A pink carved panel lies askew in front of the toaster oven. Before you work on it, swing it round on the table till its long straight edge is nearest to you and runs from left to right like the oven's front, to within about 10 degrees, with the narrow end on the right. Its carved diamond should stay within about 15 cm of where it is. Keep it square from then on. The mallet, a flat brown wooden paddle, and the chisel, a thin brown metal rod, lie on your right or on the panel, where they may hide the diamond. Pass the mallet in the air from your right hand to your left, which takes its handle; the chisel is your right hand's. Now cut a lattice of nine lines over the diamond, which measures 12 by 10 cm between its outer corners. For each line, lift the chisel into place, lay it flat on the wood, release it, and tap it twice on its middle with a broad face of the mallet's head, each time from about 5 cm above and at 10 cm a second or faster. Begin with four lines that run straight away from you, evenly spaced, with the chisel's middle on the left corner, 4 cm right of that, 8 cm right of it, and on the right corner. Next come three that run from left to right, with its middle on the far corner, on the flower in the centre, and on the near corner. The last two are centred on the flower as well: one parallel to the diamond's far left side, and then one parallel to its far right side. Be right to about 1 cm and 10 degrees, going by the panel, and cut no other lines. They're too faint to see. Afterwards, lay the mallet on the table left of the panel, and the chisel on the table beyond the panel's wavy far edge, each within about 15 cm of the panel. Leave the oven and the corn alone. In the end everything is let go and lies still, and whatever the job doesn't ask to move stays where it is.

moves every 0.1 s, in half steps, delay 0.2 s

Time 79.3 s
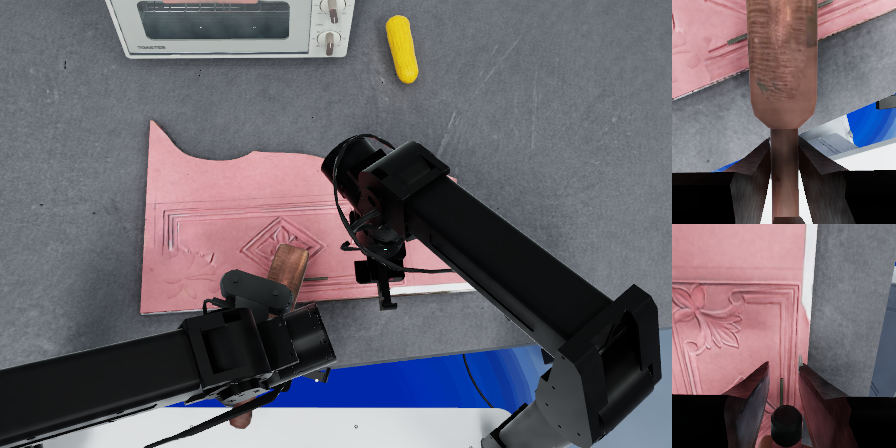C568 R526693318501600500509499400023 L492694288507597523596500473021

L505536496494502498490
L508472499
L501444496
R471506499 L460436493
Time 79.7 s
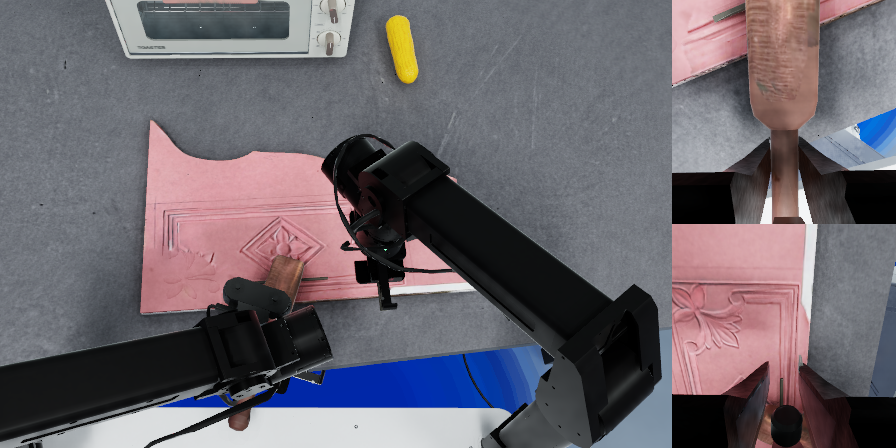C568 R526693318501600499509499400023 L491705288504598518596501473021

R442514494 L420448490
R394528491 L364476486495500506490
R366536490 L339494483496502505490
R379534492 L366502483495504504490
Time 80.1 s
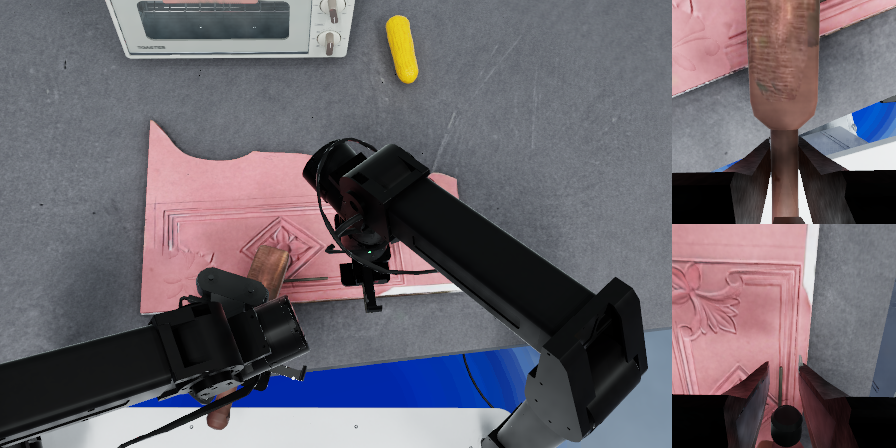C568 R513696317501600499511499401023 L475695287505598519597500474021

R409526492 L408500487496504502490
R457514498498506499500 L462502491496506499490
R486506499 L488500493
L502502494
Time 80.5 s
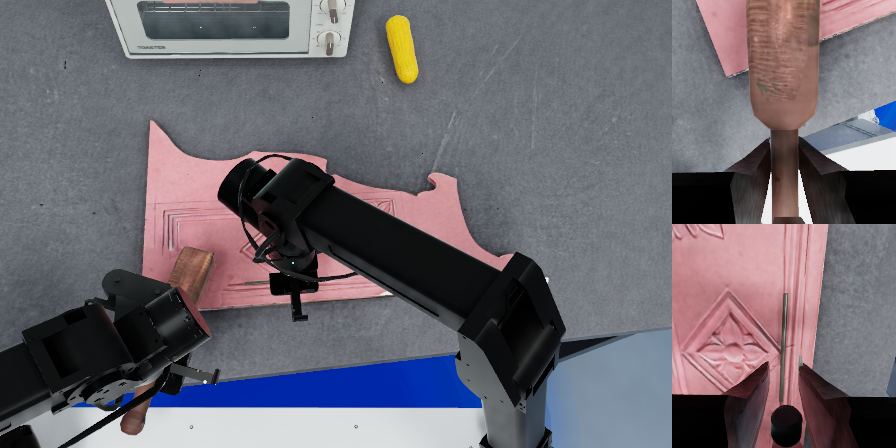C568 R498701316500600500510500401023 L459695285504598519597501474021

L502500494
R501504498 L502500497
R501504498 L501500496
hold
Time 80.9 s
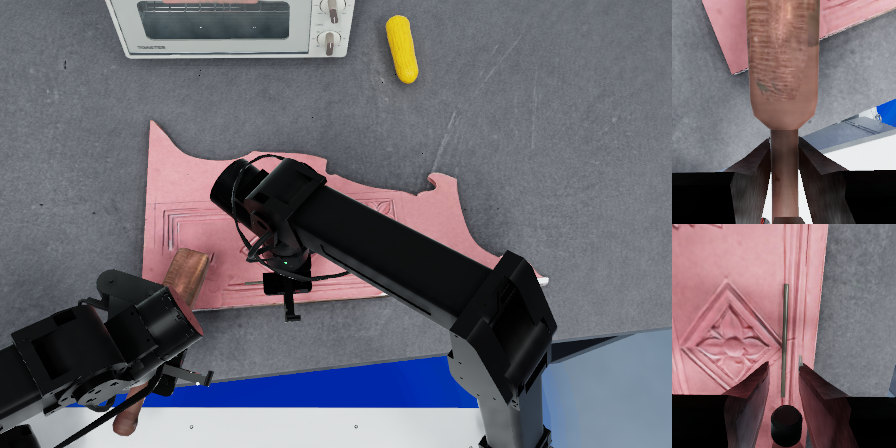C568 R498700316501600500509500400023 L459695285504598518596501473021

hold
hold
hold
hold
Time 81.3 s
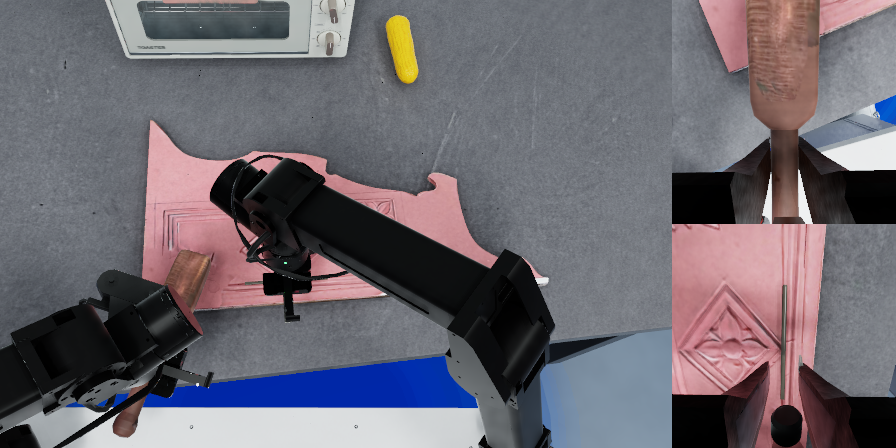C568 R498701316501600499509499400023 L459695285504598517596500472021

R500522500
R502544501
R499546502502498501490
R498532503502498501490
R496514505503498502480
R499508502502498501486
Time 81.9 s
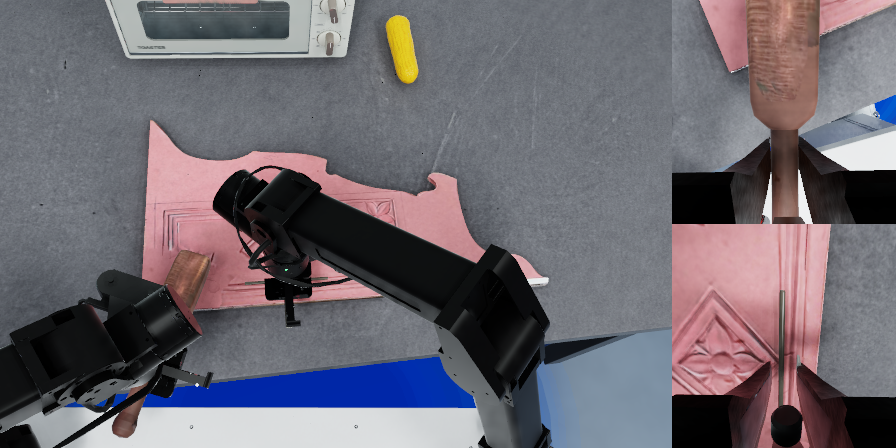C568 R498707315502600499509499400015 L459695285505598517596500472021

hold
hold
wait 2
R499494502 L505500506500494500490
R499486502 L509500512500490500490
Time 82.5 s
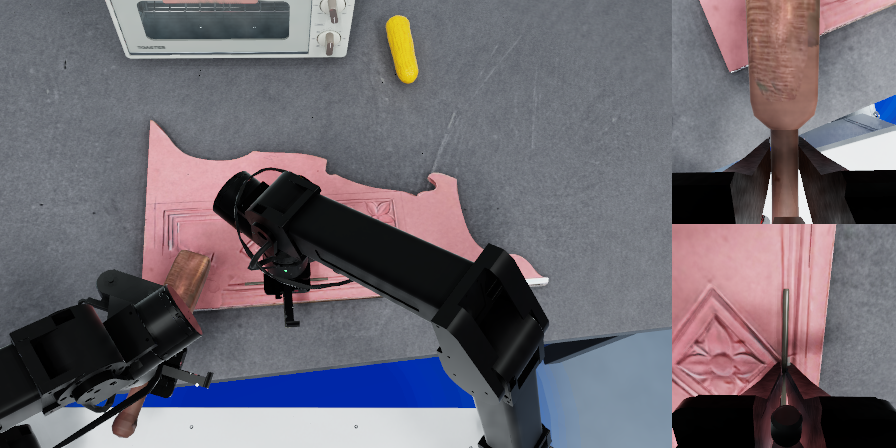C568 R498708316501600499509499400004 L459695285505598517596500472021

R499472512500484500497 L519500524501478498490
R499458522500468500497 L528498536501470498490
R499468532500446497497 L534496545504464498490
R501486538498432496497 L531496548506462499490
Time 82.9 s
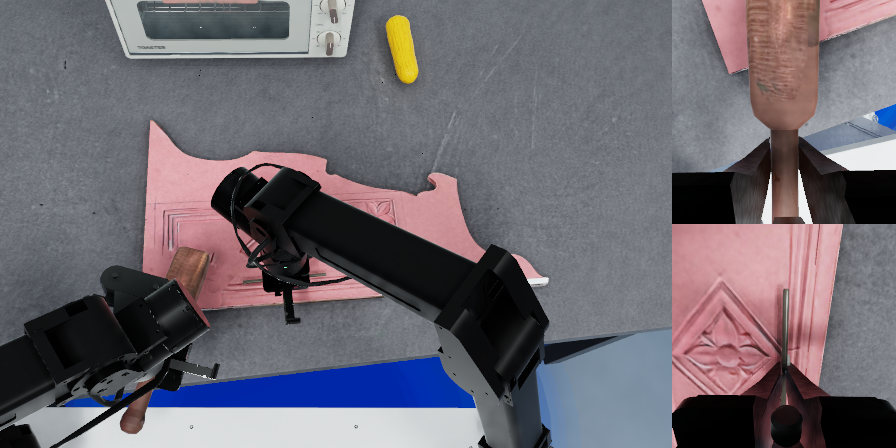C568 R497703318500600500522500402004 L462695288502599516599501484021

R500496540498426496497 L525498543504464501490
R499496542500424497497 L521500538504468501490
R499504532500442500497 L514498525504480501490
R500516520500460500497 L505498516504488501490
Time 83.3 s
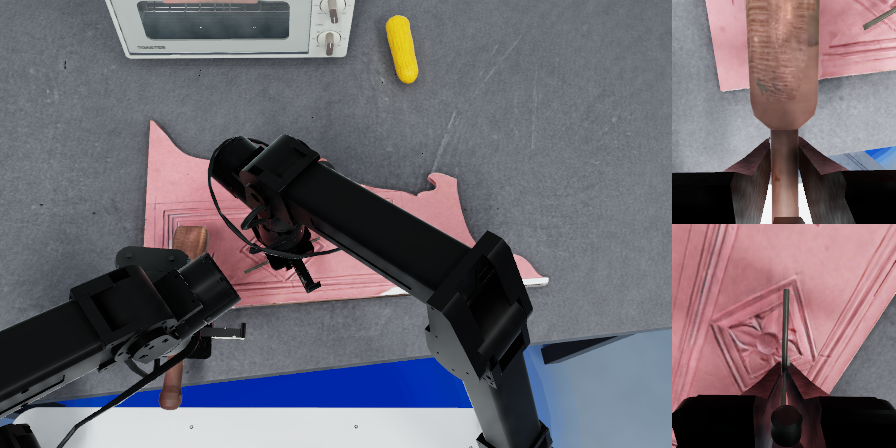C568 R496702325501600499556499417004 L467695294499599516600501502021

R500522510500480500497 L500498510503494502490
R498524506500492500497 L498500509
R499518502500498500514 L498500506
R499512502500500500505 L496498505
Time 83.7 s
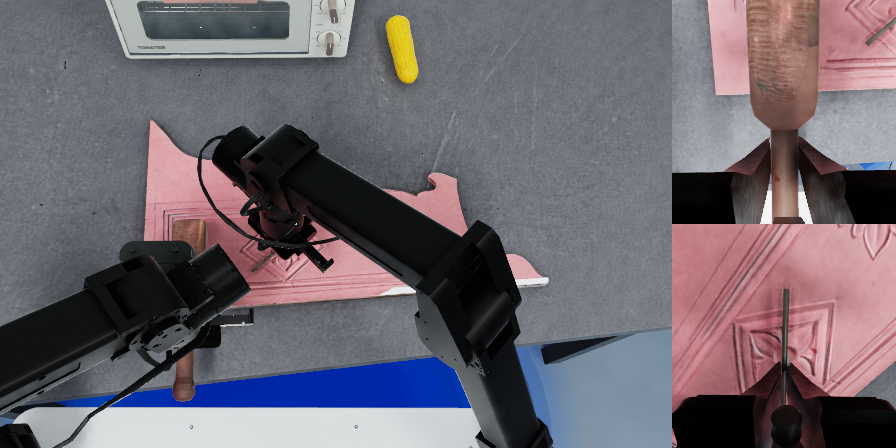C568 R497706327501600499570498428004 L468695296499599517600500506021

R498500503502500501518 L498498506
R498494503502500501513 L498500503
R499472502500500500510
R500448503
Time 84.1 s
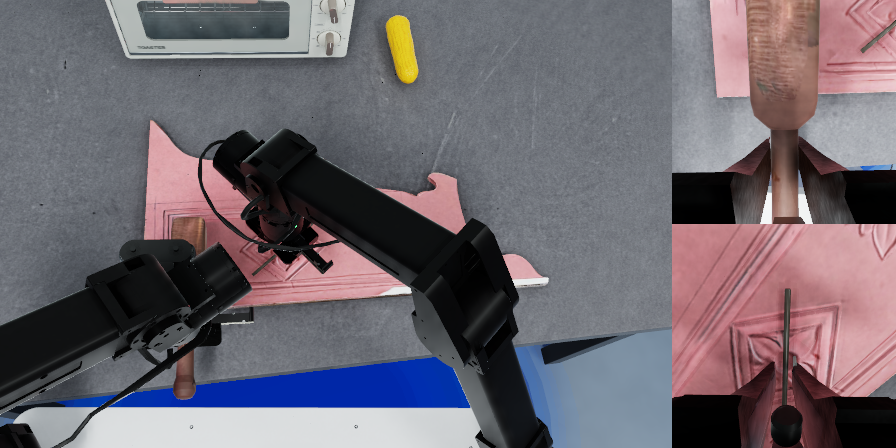C568 R497707327501600499570498428023 L468695296498598518600501507021

R502456501
R504478498
R503492500
R500494500
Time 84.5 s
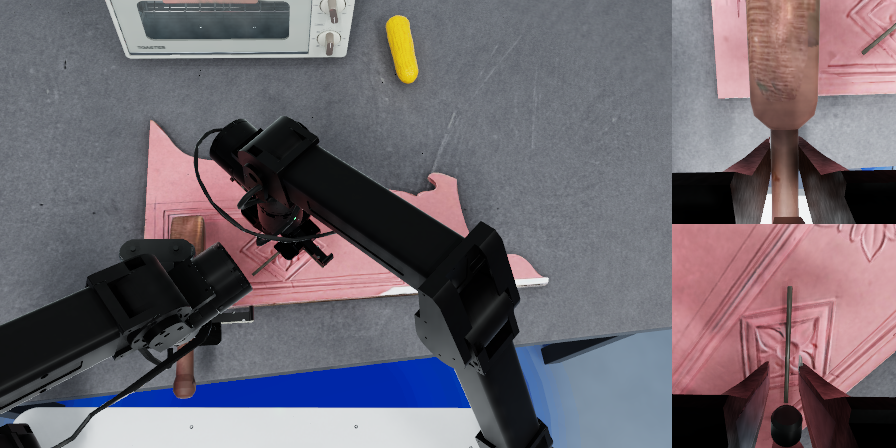C568 R497702328502600499570498428023 L468695297498598518600501507021

R500494500
R500494500
R499494502
R499496502
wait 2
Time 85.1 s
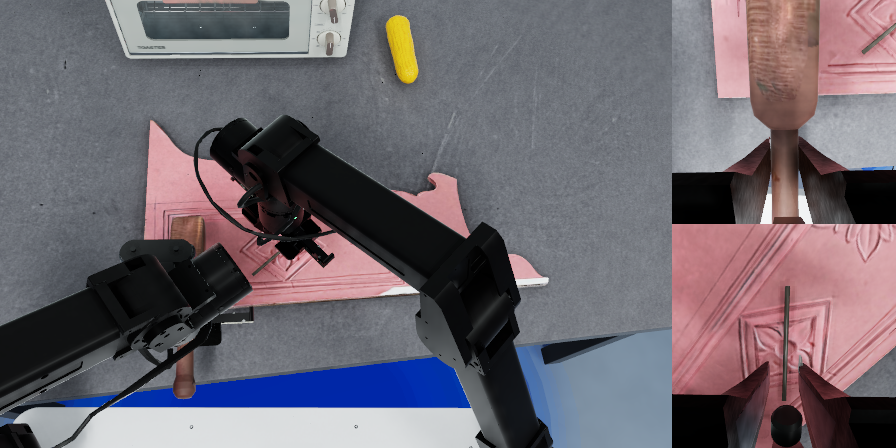C568 R497701328501600499570498428023 L468695296498598518600501507021

hold
R554488505 L549502504498498499490
R604476510 L601506508497496498490
R640464519 L653508512
R646466521 L672510513
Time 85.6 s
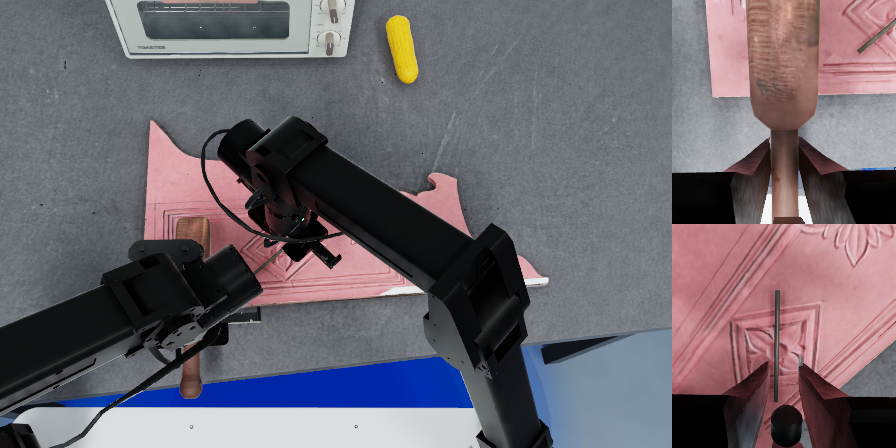C568 R509698328501600498569498428023 L479696297496598517600503507021

R608476513 L624488507
R571486508503494500500 L564464500
R529496501500494500500 L514522498493498502490
R510500503 L501600498490500503490
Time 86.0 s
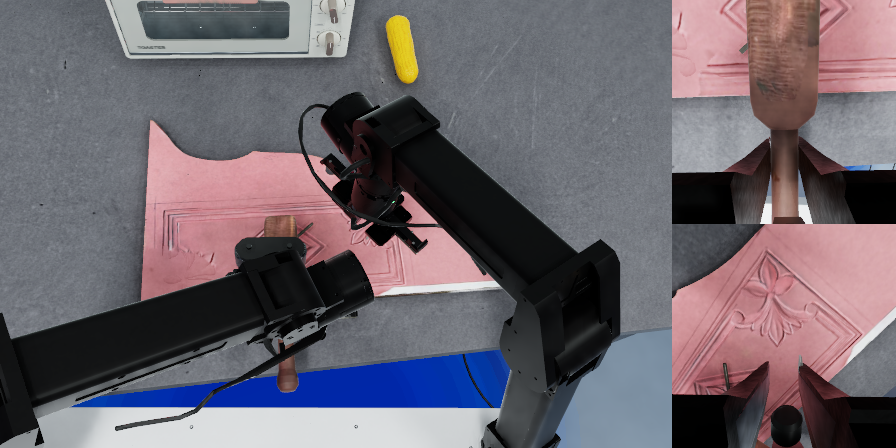C568 R528693331501600499569498428023 L501694299499598518600499508021

L498594496490500503490
L506538502494500498490
L510470503498500493490
L504442501
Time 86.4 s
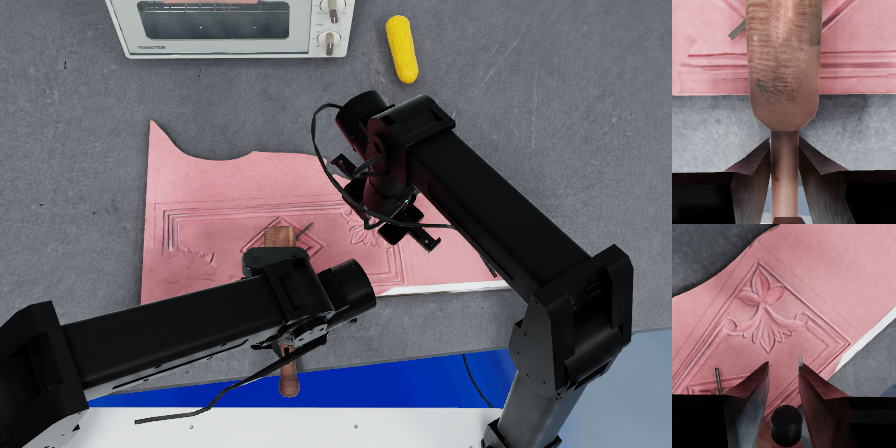C568 R529693331501600499570498428023 L500706299496599514600502509021

L501424498
L498422499
L495510496492502501490
L495594494487502500490
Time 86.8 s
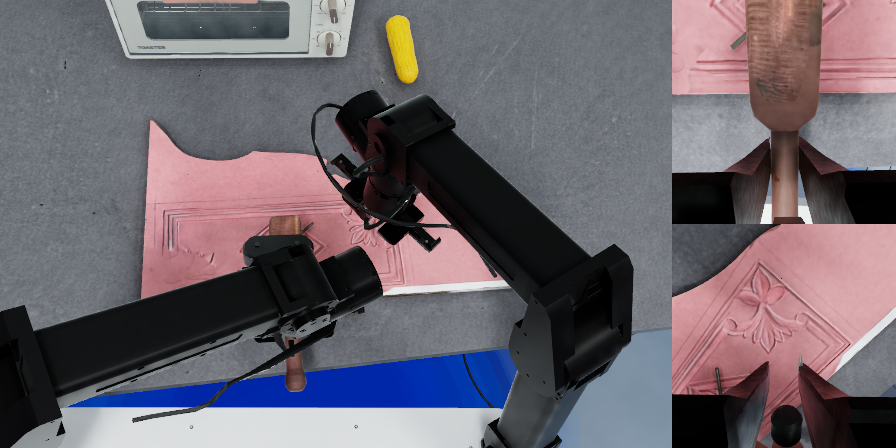C568 R529693331501600499570498428023 L501695299498599514600501509021

L498592496487500500490
L508538499492500497490
L510470503498502493490
L506442499
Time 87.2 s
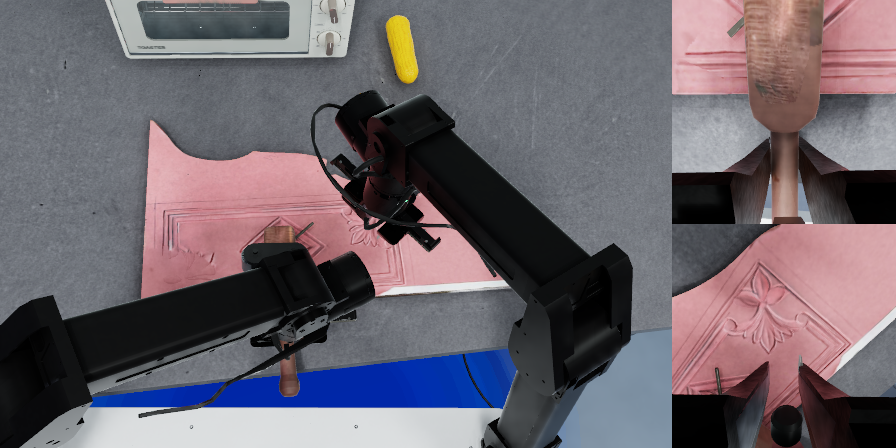C568 R529693331501600499570498428023 L500706298497599510600502509021

R466508495 L462436494
R436514492 L420446490
R384528486 L366472486
R352534485 L343492483
